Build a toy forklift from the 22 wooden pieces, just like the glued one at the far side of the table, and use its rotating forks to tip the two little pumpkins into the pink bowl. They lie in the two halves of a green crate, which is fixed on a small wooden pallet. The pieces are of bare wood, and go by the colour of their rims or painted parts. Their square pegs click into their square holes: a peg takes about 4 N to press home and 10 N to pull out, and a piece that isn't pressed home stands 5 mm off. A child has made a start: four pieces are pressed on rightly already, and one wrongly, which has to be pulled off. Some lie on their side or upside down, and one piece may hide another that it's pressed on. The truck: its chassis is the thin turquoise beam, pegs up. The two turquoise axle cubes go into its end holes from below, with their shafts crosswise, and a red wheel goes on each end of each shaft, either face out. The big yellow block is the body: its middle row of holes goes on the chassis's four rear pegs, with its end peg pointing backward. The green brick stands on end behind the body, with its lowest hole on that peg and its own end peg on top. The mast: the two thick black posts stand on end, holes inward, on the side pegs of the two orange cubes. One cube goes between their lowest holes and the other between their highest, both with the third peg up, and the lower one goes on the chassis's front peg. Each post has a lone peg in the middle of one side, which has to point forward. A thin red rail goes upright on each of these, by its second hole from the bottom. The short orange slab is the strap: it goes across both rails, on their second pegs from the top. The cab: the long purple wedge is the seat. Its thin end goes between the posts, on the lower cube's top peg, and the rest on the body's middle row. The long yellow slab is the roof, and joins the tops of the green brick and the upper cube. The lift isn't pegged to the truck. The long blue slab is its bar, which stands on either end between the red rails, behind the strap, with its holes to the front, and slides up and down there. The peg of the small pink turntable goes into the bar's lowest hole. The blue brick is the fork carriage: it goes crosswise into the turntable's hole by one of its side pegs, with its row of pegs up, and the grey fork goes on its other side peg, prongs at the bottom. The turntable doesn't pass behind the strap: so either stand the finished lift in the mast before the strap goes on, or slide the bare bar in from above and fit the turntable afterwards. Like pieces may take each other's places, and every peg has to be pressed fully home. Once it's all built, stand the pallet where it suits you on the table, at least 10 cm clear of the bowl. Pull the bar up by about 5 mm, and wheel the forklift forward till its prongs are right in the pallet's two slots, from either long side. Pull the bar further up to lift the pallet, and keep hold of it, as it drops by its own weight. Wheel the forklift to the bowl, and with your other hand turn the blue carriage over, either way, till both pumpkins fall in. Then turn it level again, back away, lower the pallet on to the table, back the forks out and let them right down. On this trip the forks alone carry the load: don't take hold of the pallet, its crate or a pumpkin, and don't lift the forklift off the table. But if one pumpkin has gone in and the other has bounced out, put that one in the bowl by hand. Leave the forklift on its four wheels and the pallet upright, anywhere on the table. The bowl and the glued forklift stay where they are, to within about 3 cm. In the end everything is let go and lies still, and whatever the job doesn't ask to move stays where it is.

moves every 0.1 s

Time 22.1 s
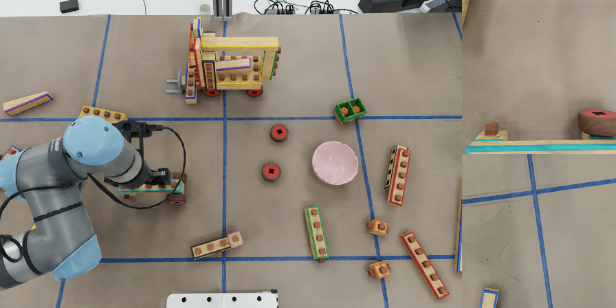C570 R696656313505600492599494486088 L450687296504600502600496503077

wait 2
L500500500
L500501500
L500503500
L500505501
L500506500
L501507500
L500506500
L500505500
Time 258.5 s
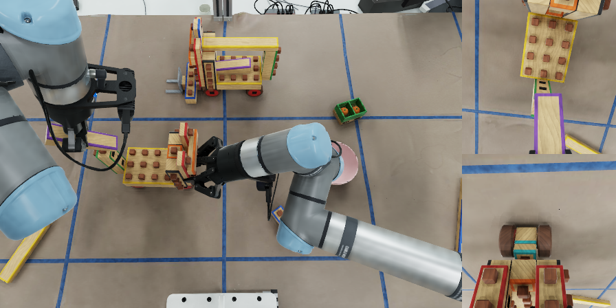C570 R477667299423564503497501400032 L430633306472596496513500401031

R500502500
R500502500
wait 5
R501500500
R501501500
R500503500
R500505500
R500507500
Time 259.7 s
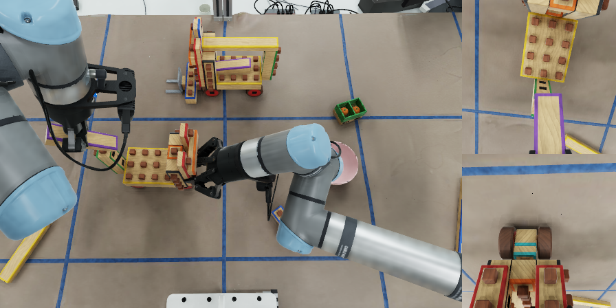C570 R477668299423564503497501400032 L430633306472596496513500401031

R500508500
R500507500
R501506500
R501504500
R501503500
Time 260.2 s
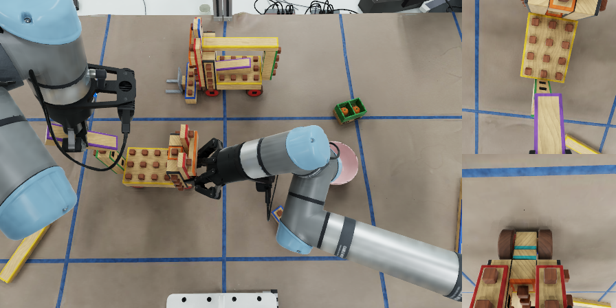C570 R477670299423563503497501400032 L430633306472596496513500401031

R501503500
R501503500
R501503500
R501503500
R501503500
R501503500
R501503500
R501502500
R501502500
R501502500
R501502500
R501502500
R501502500
R501501500 L504503500
R500500500 L508505500
L526519500500500502490
L544531499500501503490
L558541499500501504490
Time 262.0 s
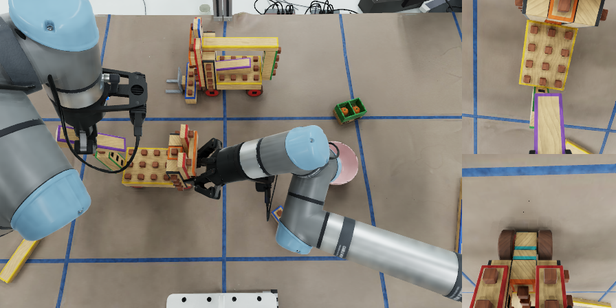C570 R476670299423563503497501400032 L434635306471596496513500401031

L567548499500501505490
L557547498500500503490
L544545498
L528542499500500499490
L515540499500500497490
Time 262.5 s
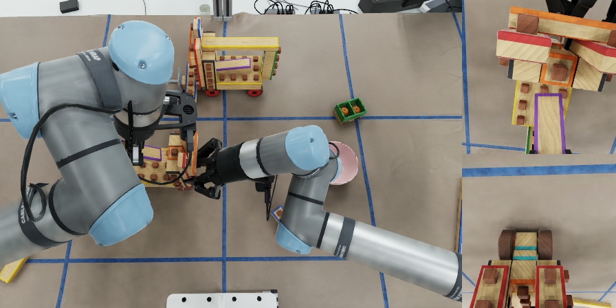C570 R476670299423564503497501400032 L450649306468595496513500401031

L508532500501500496490
L502525499500500497490
L500517499
L499510499
L499506499
